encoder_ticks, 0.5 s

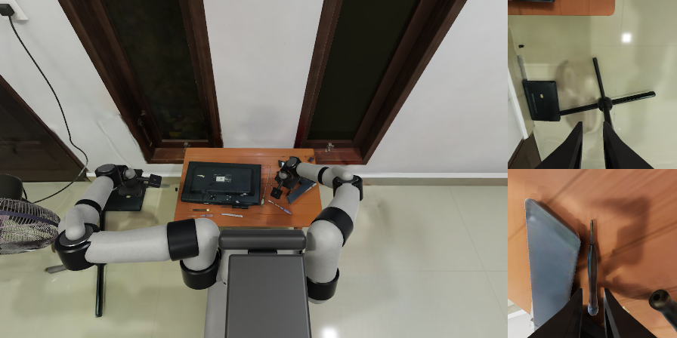R joints -62 25 -86 -70 -31 -5 -66, 461 -156 27, 1 -27 -96, 59 78 -22, 17. L joints -66 94 -73 -100 0 -5 -65, 322 463 223, 1 0 -100, -100 0 -1, 17. Camera -192 20 1191, 54 0 -84, 1 -100 1
1347,2337,1067,1254,1692,1991,1301,17,1292,3123,1215,910,2049,1991,1312,17

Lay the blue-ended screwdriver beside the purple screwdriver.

1347,2340,1064,1238,1691,2002,1302,17,1292,3123,1215,910,2049,1991,1312,18
